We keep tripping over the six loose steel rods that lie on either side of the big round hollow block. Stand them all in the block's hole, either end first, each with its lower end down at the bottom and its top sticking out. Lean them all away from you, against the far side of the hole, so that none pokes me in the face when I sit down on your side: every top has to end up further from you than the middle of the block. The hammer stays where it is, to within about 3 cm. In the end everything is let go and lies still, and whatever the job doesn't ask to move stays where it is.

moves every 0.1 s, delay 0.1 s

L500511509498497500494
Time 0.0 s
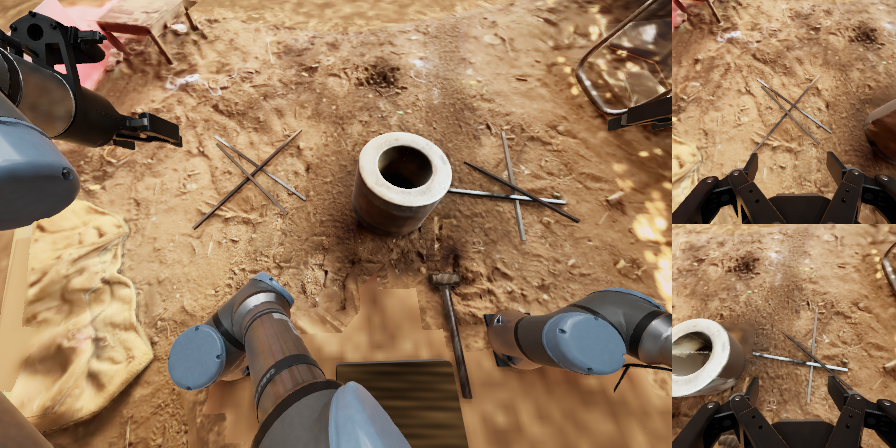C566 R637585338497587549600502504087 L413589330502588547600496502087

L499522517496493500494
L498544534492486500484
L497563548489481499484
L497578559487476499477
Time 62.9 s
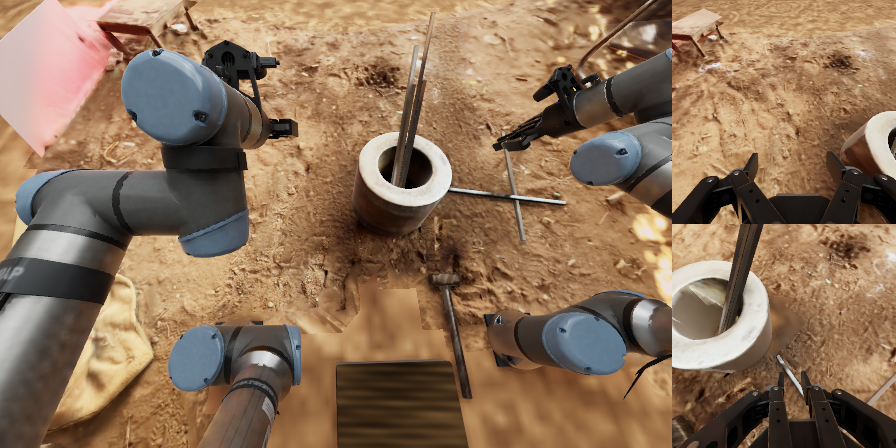C566 R610626363470591529567498574025 L459598347498576564600500502087

R574567494487462482505
R569582494490464483506
R564593494491467483506
R554596494494472485500
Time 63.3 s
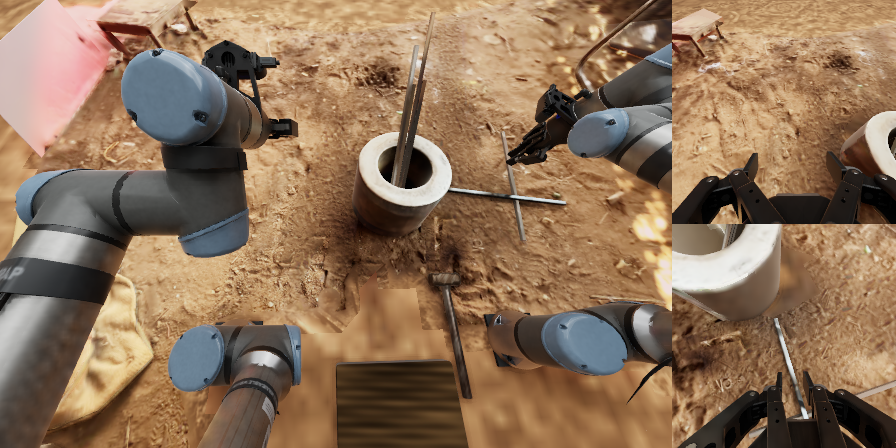C566 R628641362478597511541499591030 L459598347498576564600500502087

R546597494495477487500
R535584495497483490500
R526571496498487493500
R517549497499492495500
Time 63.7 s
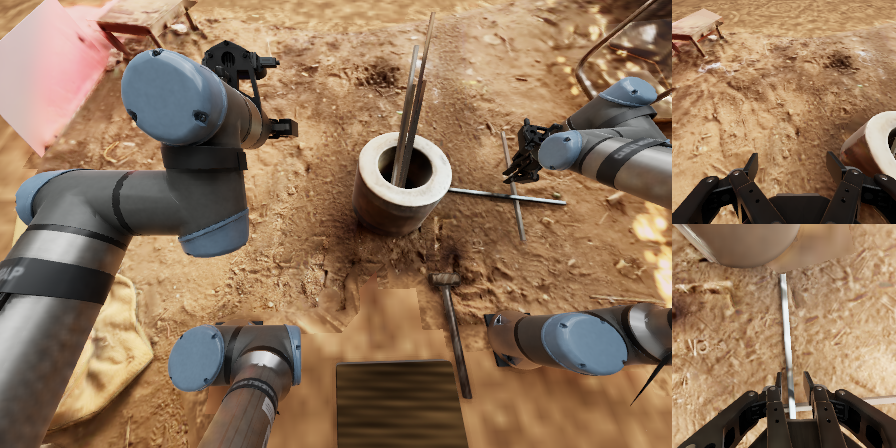C566 R640664361488599503521500598031 L459598347498576565600500502087

R510530498499495497500
R505516498499497499500
R502508499
R501503499
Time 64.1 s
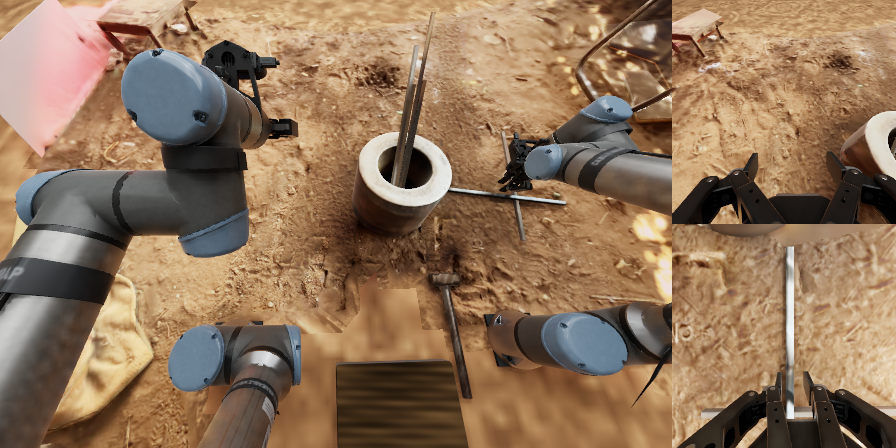C566 R643673361491600501515500599031 L459598347498576565600500502087

hold
hold
hold
hold
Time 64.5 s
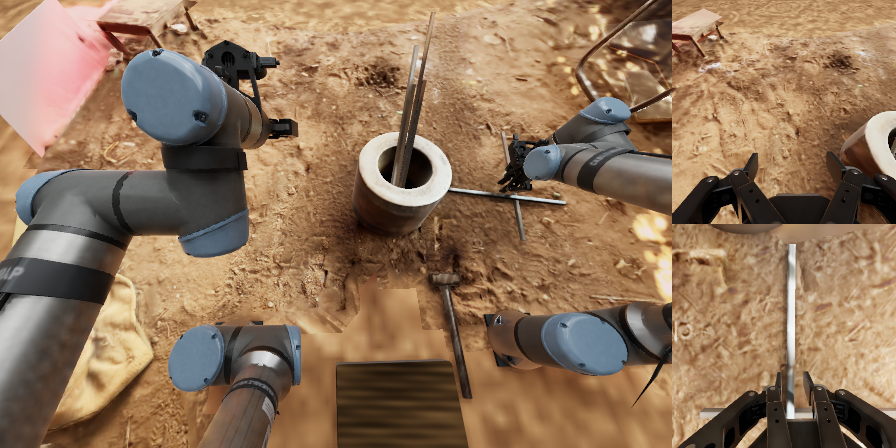C566 R643674360491600501515501599031 L459598347498576565600500502087

hold
R501508501500501495500
R502516501499502490500
R502525501499502488500
R502532501498502487500
R501532501499501490500
R501531501499500493500
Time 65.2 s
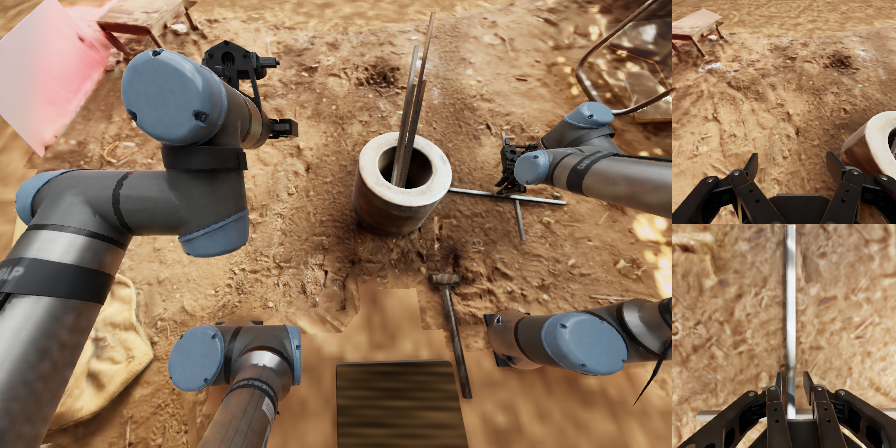C566 R643679360499600500516500599031 L459598347498576565600500502087

R500526500500500496500
R500522500
R500515500
R500510500
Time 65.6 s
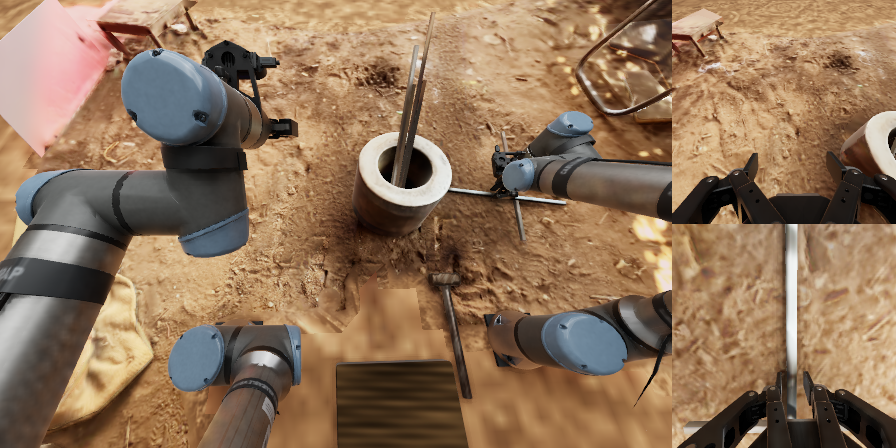C566 R643685361503600499516500599031 L459598347498576565600500502087

R500506500
R500503500
hold
hold
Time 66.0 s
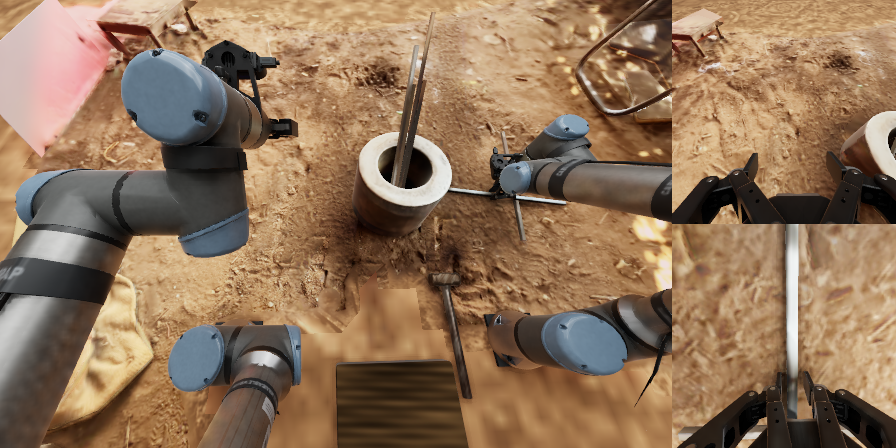C566 R643687361504600499517500599031 L459598347498576565600500502087

hold
hold
R500500500500500500468
R500500500500500500468
R500500500500500500468
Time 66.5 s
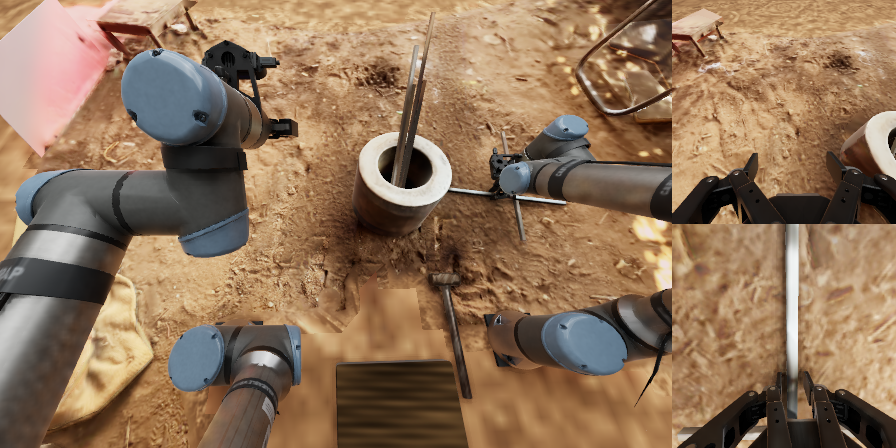C566 R643687361504600500516500599031 L459598347498576565600500502087

hold
R500500500500500500484
R500500500500500500486
R500500500500500500486
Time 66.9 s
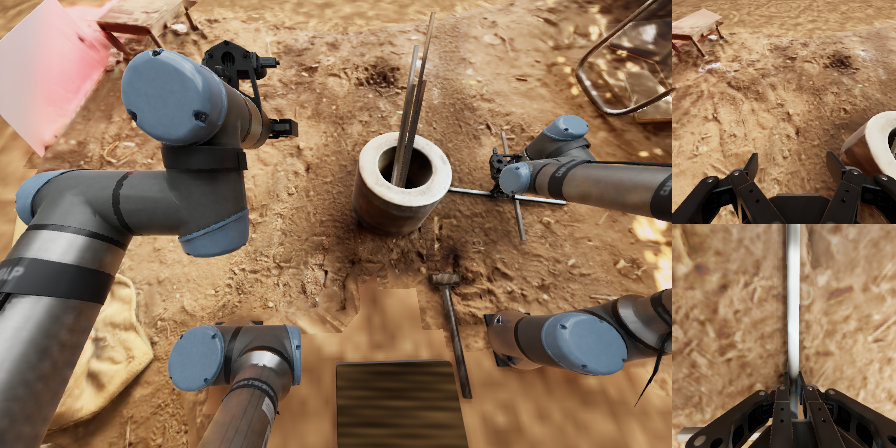C566 R643687361504600500516500599013 L459598347498576565600500502087

R499491500500501501486
R499481500
R494459501500504503490
R489438504501507506490
R481419506503512510490
R475406507504516513490
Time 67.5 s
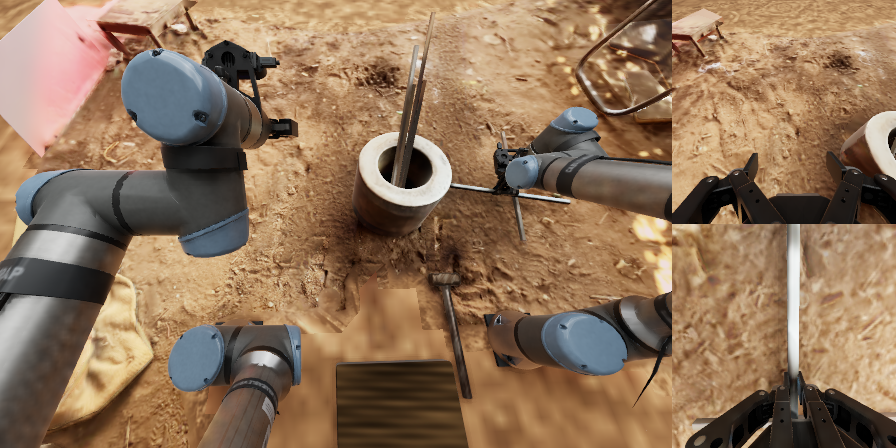C566 R642680361502600499519501598013 L459598347498576565600500502087

R469398508505519515490
R465393508506522517490
R461391508508524519490
R459391509509526519490
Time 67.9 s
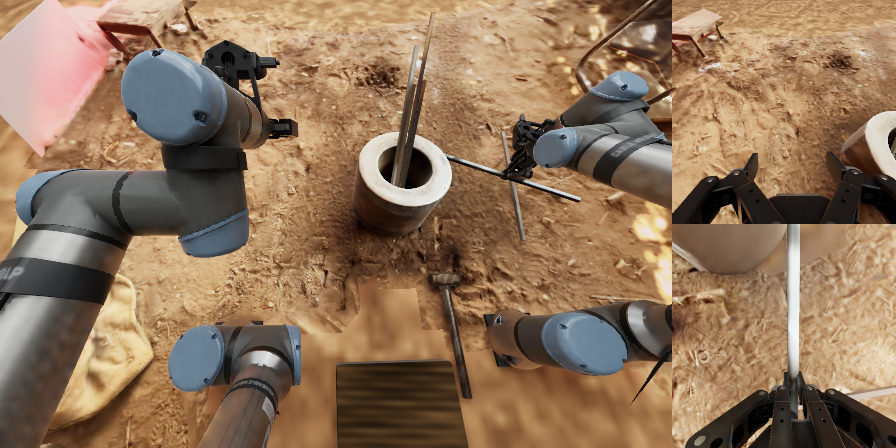C566 R635657363490599503534500594013 L459598347498576565600500502087

R456391509511527520490
R454392510512527520490
R448395511514528520490
R443398513515529520490
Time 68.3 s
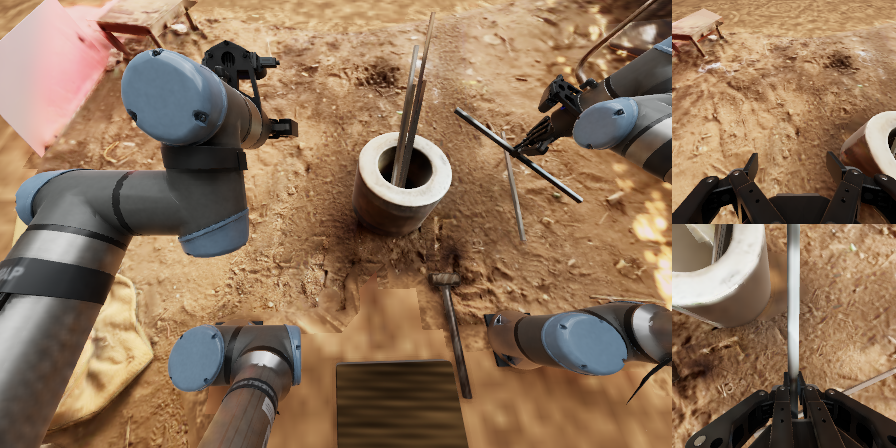C566 R626635365478597514552500586013 L459598347498576565600500502087

R434404515518530520490
R428409516519530520490
R421416518521530519490
R416423518522530519490
